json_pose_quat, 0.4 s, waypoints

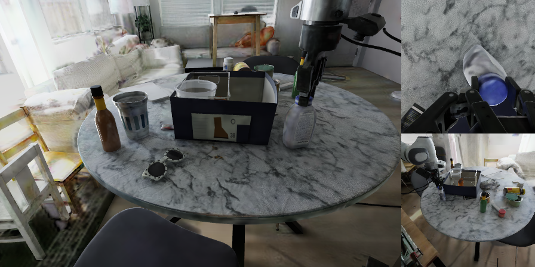R 431 25 131, 0 0 -100, -1 100 0, 38. Camera 291 577 340, 57 -65 -50, -77 -64 -4
{"arm": {"position": [0.431, 0.025, 0.131], "rotation": [0.002, -0.006, 1.000, 0.001], "gripper": 0.038}}

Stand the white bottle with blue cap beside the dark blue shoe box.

{"arm": {"position": [0.429, 0.024, 0.171], "rotation": [-0.001, -0.005, 1.000, -0.002], "gripper": 0.000}}
